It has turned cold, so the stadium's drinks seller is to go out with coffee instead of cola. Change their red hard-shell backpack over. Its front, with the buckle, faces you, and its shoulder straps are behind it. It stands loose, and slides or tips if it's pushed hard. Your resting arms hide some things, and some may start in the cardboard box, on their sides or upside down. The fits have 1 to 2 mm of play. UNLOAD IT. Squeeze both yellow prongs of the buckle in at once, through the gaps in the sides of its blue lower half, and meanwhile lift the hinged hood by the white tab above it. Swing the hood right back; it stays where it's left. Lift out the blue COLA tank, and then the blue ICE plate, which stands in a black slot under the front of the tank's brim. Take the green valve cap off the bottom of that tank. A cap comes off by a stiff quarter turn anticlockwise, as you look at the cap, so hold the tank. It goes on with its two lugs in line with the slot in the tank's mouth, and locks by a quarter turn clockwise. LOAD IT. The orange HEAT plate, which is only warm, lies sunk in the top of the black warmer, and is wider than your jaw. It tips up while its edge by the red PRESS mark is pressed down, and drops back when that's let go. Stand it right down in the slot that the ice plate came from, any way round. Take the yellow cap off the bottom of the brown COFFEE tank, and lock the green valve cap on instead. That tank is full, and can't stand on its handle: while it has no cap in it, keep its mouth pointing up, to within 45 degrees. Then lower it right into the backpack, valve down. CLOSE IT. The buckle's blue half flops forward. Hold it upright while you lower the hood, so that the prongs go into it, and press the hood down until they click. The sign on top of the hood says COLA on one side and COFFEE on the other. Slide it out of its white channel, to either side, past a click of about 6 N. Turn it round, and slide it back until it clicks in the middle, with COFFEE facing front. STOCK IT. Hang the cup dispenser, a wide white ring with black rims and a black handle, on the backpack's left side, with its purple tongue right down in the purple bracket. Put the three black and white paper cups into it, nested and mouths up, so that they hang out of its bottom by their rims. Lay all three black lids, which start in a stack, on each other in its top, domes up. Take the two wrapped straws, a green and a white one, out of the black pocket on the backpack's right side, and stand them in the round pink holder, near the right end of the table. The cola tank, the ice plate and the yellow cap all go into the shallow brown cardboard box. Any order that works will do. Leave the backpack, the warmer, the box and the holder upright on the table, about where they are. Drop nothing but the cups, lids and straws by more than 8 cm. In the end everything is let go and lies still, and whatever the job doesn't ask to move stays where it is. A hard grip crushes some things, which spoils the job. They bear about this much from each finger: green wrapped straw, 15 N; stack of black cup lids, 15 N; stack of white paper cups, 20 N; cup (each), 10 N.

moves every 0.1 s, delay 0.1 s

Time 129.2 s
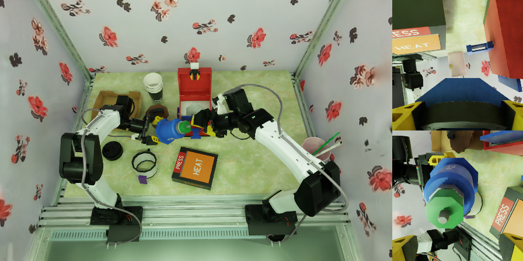C560 R495680356419556517557582504070 L464707363588547499509486599066

R483507506498503493500
R484511507497504492500
R486516507497504492500
R488517507498504494500
R490518507498503495500
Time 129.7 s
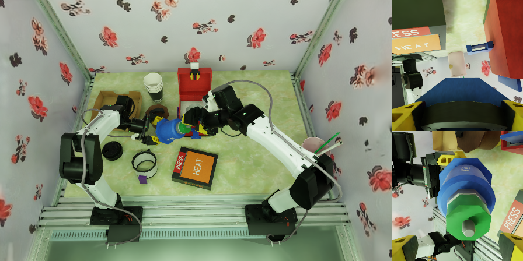C560 R488681357422560516561579503070 L464707363588547499509486599066

R494515506499503496500
R494513507500503497500
R493511508500503498500
R491511508
R490512509
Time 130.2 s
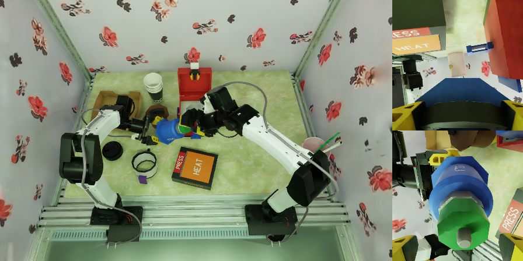C560 R487685357424563515564577500070 L464707363588547499509486599066

R489510509
R491507509503502500500
R493506509503502500500
R495505509503502500500
R495506508
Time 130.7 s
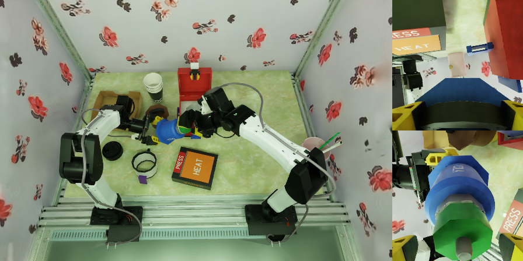C560 R485685357424563515563577500070 L464707363588547499509486599066

R495506508
R496506508
R497506506
R498505504
R499503501
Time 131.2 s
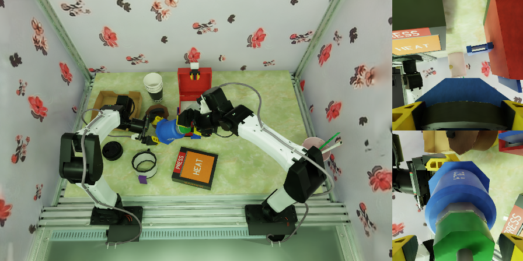C560 R484686359424562518563577501070 L464707363588547499509486599066

R500504500
R501505499
R501505499
R501505498
R501503499
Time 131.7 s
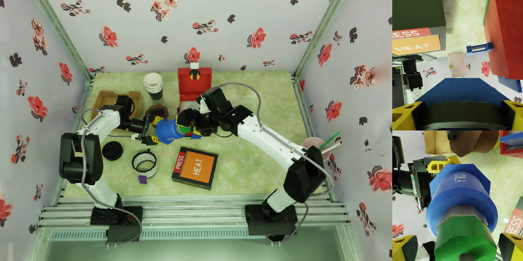C560 R484687359424562518563577501070 L464707363588547499509486599066

R501502499
hold
hold
R501500499500500500460
R501500499500500500460
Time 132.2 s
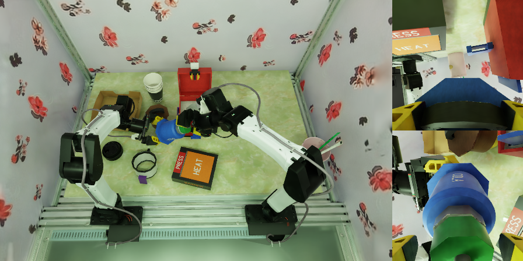C560 R484687359424562518564577501051 L464707363588547499509486599066

R501500500500500500460
R500498500500500500460
R500498500500500500460
R500498500500500500460
hold
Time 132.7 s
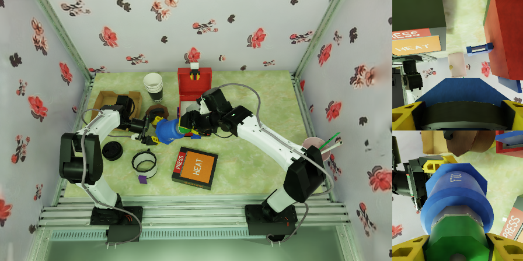C560 R484687359424563518564577501043 L464707363588548499509486599066

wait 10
R500499500518485496490
R500499500536471491490
R500499500552458488490
R500499500561451485490
R500500500565448484490
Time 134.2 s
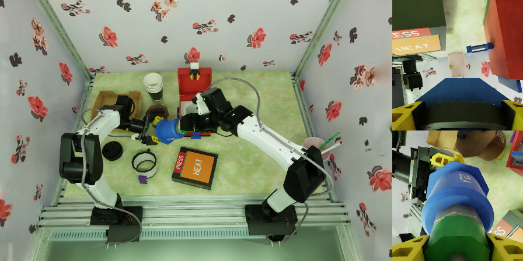C560 R485687359424563518561559554043 L464707363588547499509486599066

R500500500567446484490
R500500500568445483490
R500500500569445483490
R500500500551459488490
R500500500533474492490
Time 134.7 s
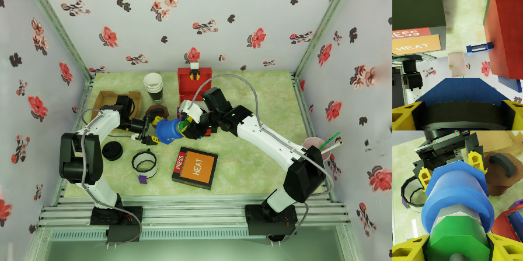C560 R485688360424563517518495598043 L464707363588547499509486599066

R500500500518485496490
R500500501511492498490
R500500501507495499490
R500500501505496499490
R500500501503498500490
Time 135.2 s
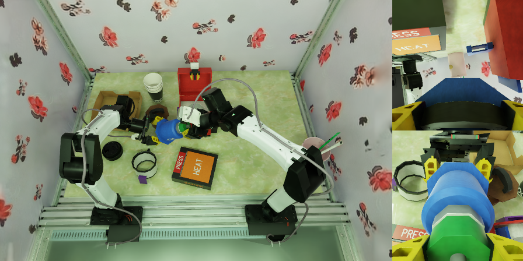C560 R485688360424563517508483598043 L464707363588547499509486599066

R500500501498502501490
R500500500494505502490
R501499500494505502490
R502499500494505502490
R506495499495504502490
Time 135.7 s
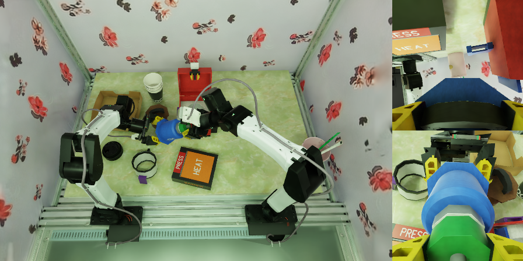C560 R485688360424563517508484598043 L464707363588547499509486599066

R510492497495504502490
R514487494495503502490
R519483493495503502490
R522480492496503501490
R525479492497503501490
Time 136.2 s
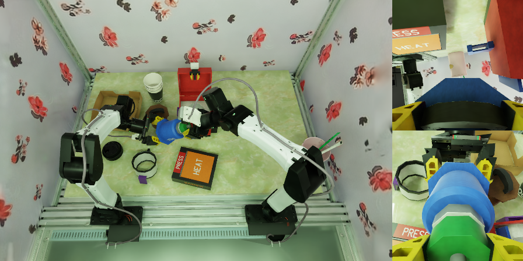C560 R487686359424563515509486599043 L465707363588547498510486599066

R522481493497504501490 L498502502
R514486494498502501490 L499501501
R506489492 L499501501
R505489493 L499501501
R504489494498501502490 L499501501
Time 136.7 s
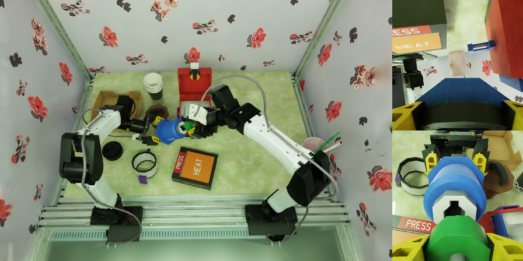C560 R491685359425564516510487599043 L465707363588547498509486599066

R504489494498501503490 L499501501
R503489495499501503490 L499501501
R502491496499501503490
R500495497498501502490
R500500498497501501490
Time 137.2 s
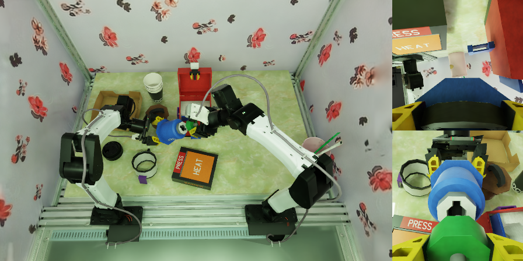C560 R492682358424563517511486598043 L465707363588547498509486599066

hold
hold
hold
hold
R509501499499501498490
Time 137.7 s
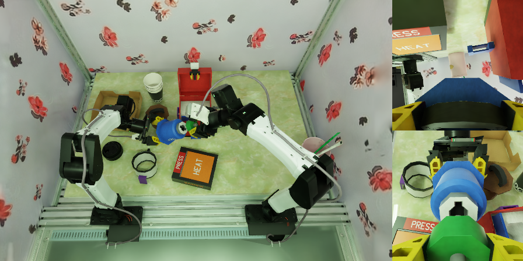C560 R492682358424563517512488599043 L465707363588547498509486599066

R518501497498502496490
R528510495496504492490
R534519492495505489490
R535526492495505486490
R538537492494506483490
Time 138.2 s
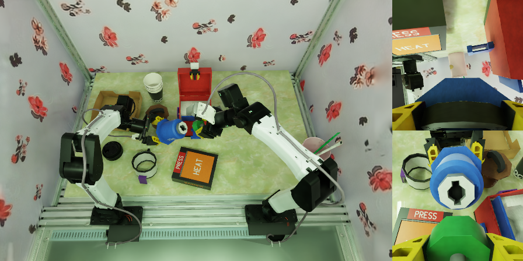C560 R501683357429568518518494598043 L465707363588547498509486599066

R541545492493506480490
R541547491492506480490
R542545491493506479490 L497499502503500502490
R543544491493506479490 L494499504505500503490
R543542491493506479490 L492498506507500504490
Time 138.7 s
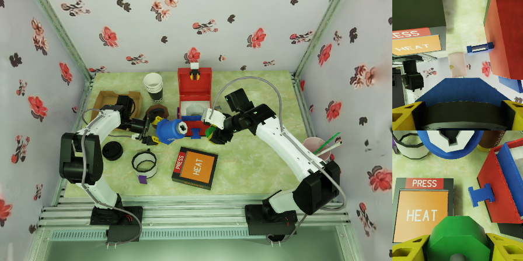C560 R514695355445582516528500596044 L464708364587549499509485599066

R545543490493506479490 L488494508512501506490
R545544489492506479490 L486491510516501508490
R545542488492505479490 L484488511518502509490
R545541488492505479490 L483485511519502510490
R546542488492505479490 L482485512519502511490
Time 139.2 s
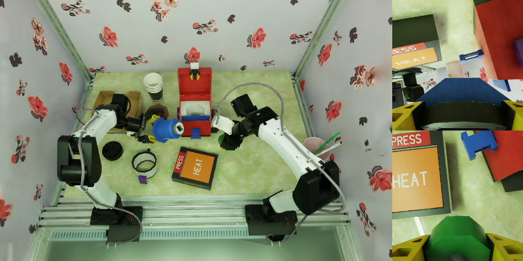C560 R528707353462591514538502592044 L458706367583556509510470595066

R545542487491505479490 L482487509517502511490
R546543487490504478490 L481487508516502511490
R546543486489504478490 L481487508516502512490
R546544485488504478490 L481487508516502512490
R546548483487504478490 L480486508516502513490
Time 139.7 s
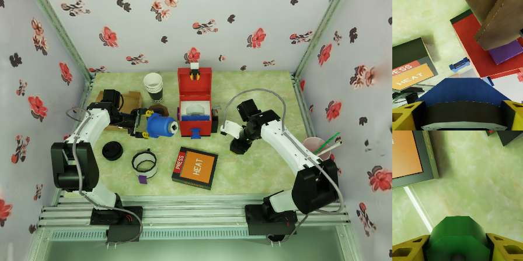C560 R541717352479597510549502587044 L451703371575563520515454587066

R545549483487503478490 L479485509517502513490
R543547484488503479490 L479485509516502513490
R533550488491501483490 L476484510518502515490
R524553491493499487490 L473483512520502517490
R516543494495498490490 L479485510516502514490
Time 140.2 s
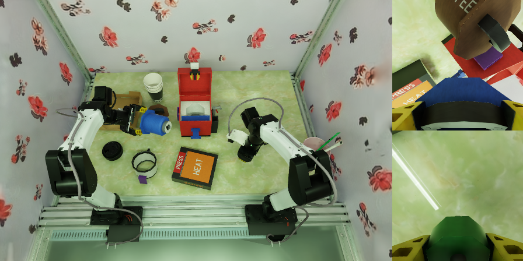C560 R551732348493600500554504584044 L442700374566568532523442578066

R513535496497497492490 L477485512516502515490
R511529498499497493490 L475484514518503517490
R511525495498497493490 L469483518520503520490
R511521493497497493490 L466481521523503522490
R511516492497497493490 L465480525524504524490
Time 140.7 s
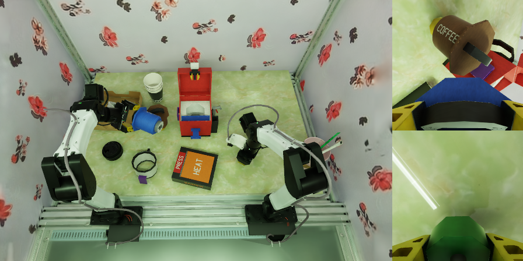C560 R551737350494600502554502584044 L433698378554573542536435567066

R511515491496497493490 L465481528524504525490
R512515489495497493490 L464481533525505526490
R512515488495497493490 L464480537525505526490
R510512489495497494490 L463481541525505527490
R507507494497497496490 L462482544524504528490
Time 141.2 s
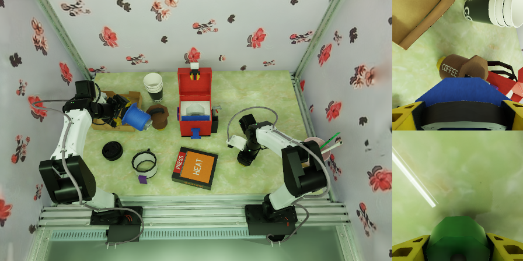C560 R553740348498600499554502584044 L422695384539574554554434552066

R504502498499498498490 L461486547524504528490
R502501498 L461489550522504528490
L460491552522503529490
L460489554522503529490
L460486555523502530490
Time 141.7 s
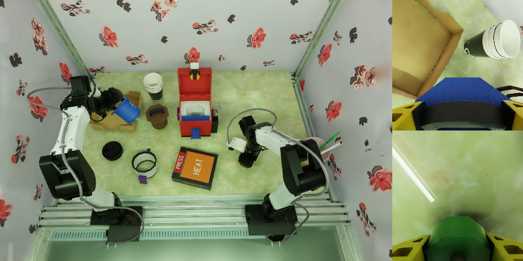C560 R554741347500600498552502586044 L410695397522571567575444534066

L459483556523501530490
L459482557523501531490
L458481557523500531490
L458481556523499532490
L458481555523498532490
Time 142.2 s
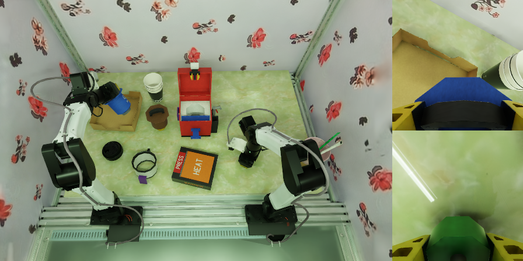C560 R554741347500600498552502585044 L399696412505562578590463523066

L458483554523498533490
L458484554523497533490
L460493550522497531490
L463502545520496529490
L470500535517496523490
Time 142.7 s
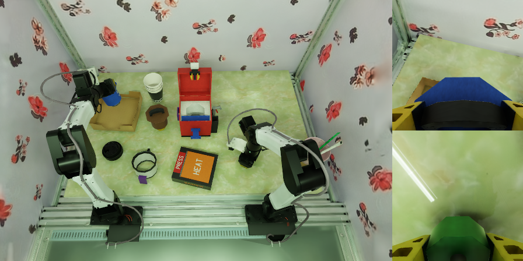C560 R554741347500600498552502585044 L389700425492550586598486517066

L478511524514496517490
L484518516511496512490
L487519513509496510490
L488520511508496508490
L489515510508496507490
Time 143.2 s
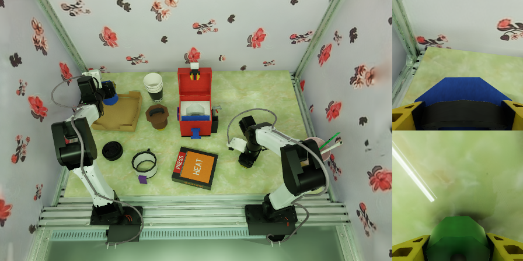C560 R554741347500600498552502585044 L386709428488545589599495516066

L489511510508496506490
L489509510508496506490
L490508509507496506490
L490506507507496506490
L490506506506496505490
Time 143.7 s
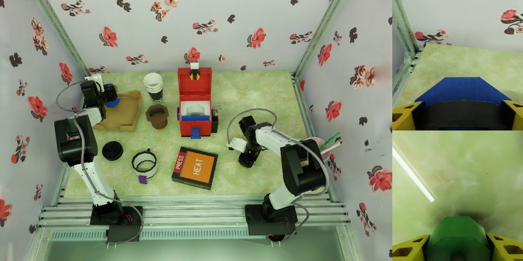C560 R554741347500600498552502585044 L386714429488543589599495516066

L490506506506496505490
L490508506506496505490
L491510506505496505490
L491509506505496505490
L491505506505496505490
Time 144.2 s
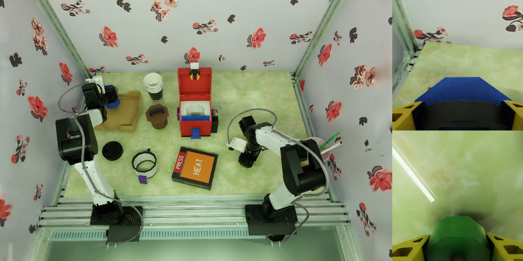C560 R554741347500600498552502585044 L386717430488542590599495516066

L491504505505496505490
L491504504504496505490
L491504504504496505490
L491504504504496505490
L492504503503497504490
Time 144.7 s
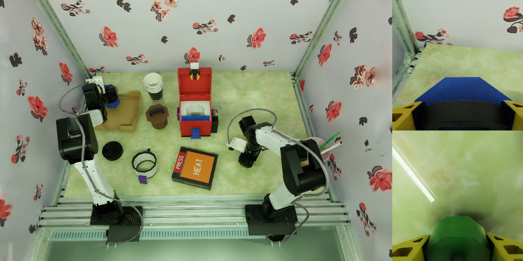C560 R554741347500600498552502585044 L385717430485539591599497517066

L494504502502497503490
L497503501
L498503500
L500503499
L501504499
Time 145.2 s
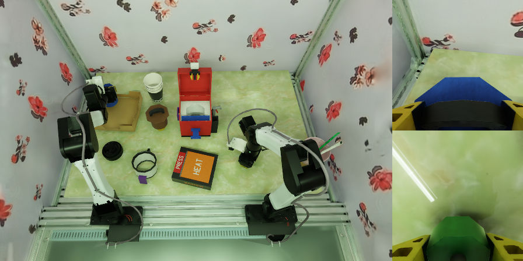C560 R554741347500600498552502585044 L383717431482536592598499519066

L501504499
L501503499
L501504499
L501503499
L501503499
L501503499
L501503499
L501503499
L501503499
L501503499
L501503499
L501503499
L501503499
L500503499
R500501500 L500501500500500500523
R500502500 L500498500500500500523
R500503500 L500498501500500500521
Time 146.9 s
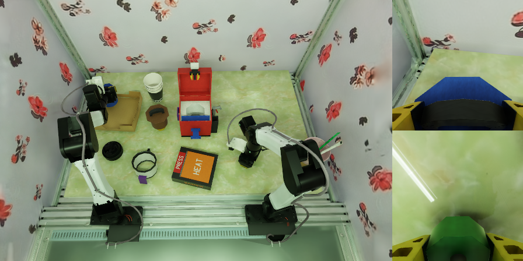C560 R554741347500600498552502585044 L383718431482537591598499520087

R500504501 L501493502
R499504501 L501491503
R499503502 L501491503
R499503502 L501492503
R499503502 L501492503
R499503502 L501491503
R499503502 L501492503
R499503502 L501492503
R499503502 L500492503
R499503502 L500492503
R499503501 L501492503
R500503500 L501492503
R500503500 L500492502
R500503500 L500492502
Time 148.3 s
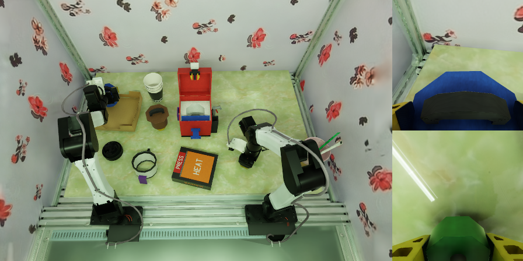C560 R554741347500600498552502585044 L383718430482538591598500520088

R500503500 L500493502
R500503500 L500493502
R500503501 L500494501
R500503500 L500495501
R500503500 L500495501
R500503500 L500495501
R500503500 L500495501
R500503500 L500495501
R500503500 L500495501
R500503500 L500495501
R500503500 L500495501
R500503500 L500496501
R500501500 L501496501
R500500500 L501496501
R500500499500500500524 L500496501
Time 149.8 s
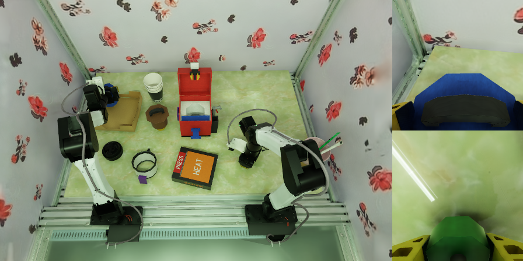C560 R554741347500600498552502585044 L383718431482538591598500520088

R500500500500500500524 L500496500
R500500500500500500521 L500496500
L500497500
L500497500
L500498500
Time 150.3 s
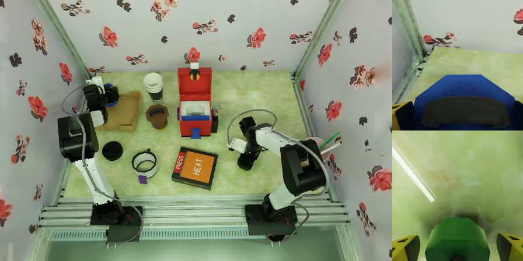C560 R554742347500600498552502585066 L383717431481537591598500520088

hold
hold
hold
hold
hold
hold
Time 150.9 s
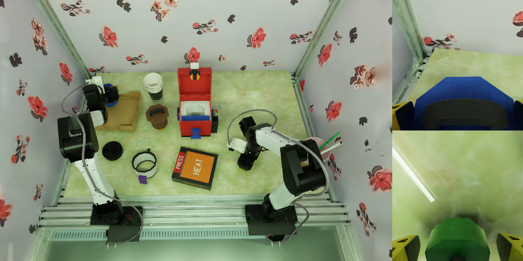C560 R554742347500600498552502585066 L383717431482536591598500520088

hold
hold
hold
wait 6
R501490499 L502497493
R501480499 L503493487
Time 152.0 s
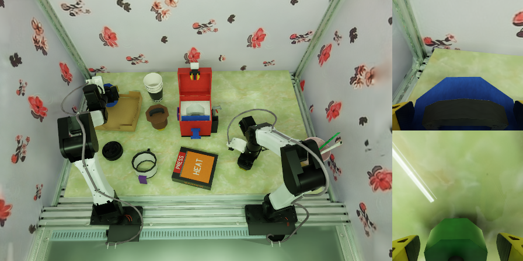C560 R554740347500600498552502585066 L383715431482536592598500520088

R500471500 L505488475
R501467498 L507487465
R502466496 L517486459497504501500
R502467493 L525485458495507502500
R502478492 L534491467493514503500
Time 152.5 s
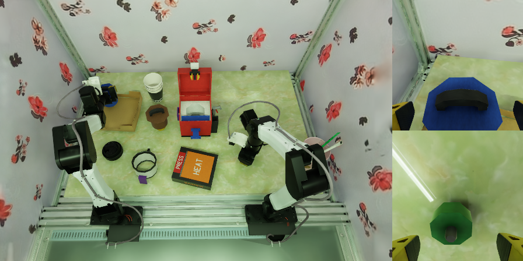C560 R553729349499600500552501585066 L387703420483531594598500518088

R502488492 L541500475490519505500
R502495493 L535516485488517504500
R501497495 L540526486485519504500
R501497498 L542527485484521505500
R500497499 L549520483486525506500
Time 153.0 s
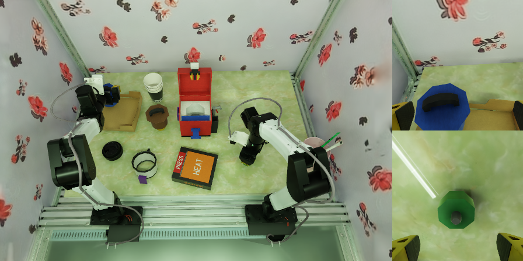C560 R554727347500600497552502585066 L400696415502533594600507496088

R500498500 L553510482489527506500
L539509486491520504500
L539507486492520504460
L540505486492521504460
L535504488493518504460
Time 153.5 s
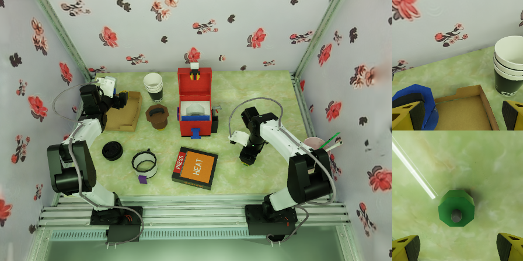C560 R554726347500600498552502585066 L413695411521538590596511473049

L539500486494520504479
L542499483495521504490
L537502483494519503500
L540502481494520503500
L541501479494521503500
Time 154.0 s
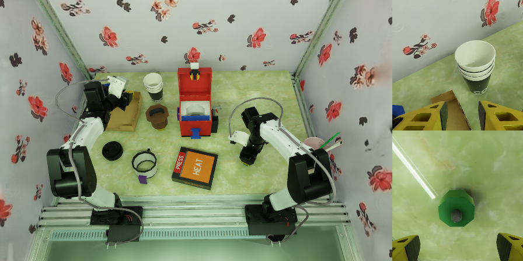C560 R554726347500600498552502585066 L426690408538539584587515453028

L538503480494519502500
L541502477494520502500
L543503476494521502500
L538504478494519502500
L540504476494520502500
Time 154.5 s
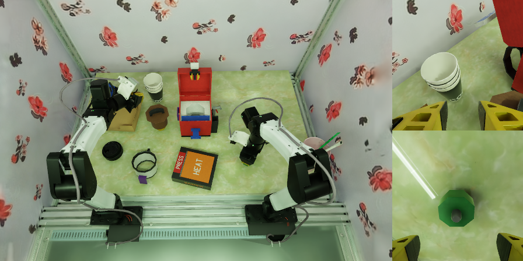C560 R554726347500600498552502585066 L441687402557541572572518433028

L541505475494522501500
L536506477494519501500
L539508476494521501500
L541510476493523501500
L534512480493519501500
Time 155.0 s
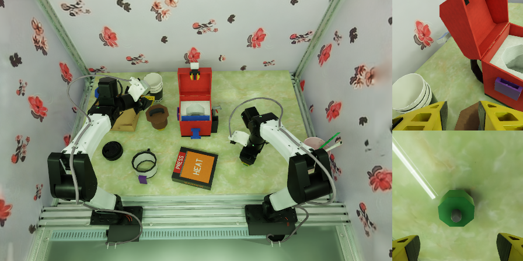C560 R554726347500600498552502585066 L454684396570541559556520420028

L537517482491521500500
L539527482489523500500
L546534483487526500500
L549538481486527500500
L535534483487521500500
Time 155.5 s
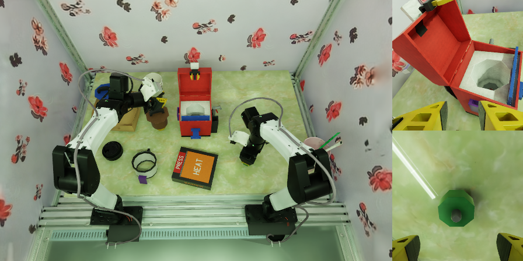C560 R554726347500600498552502585066 L469684393583540539533520408028

L532536483486519501500
L531536484485518502500
L533538485485518503500
L525536484485514503500
L518537483484511505500
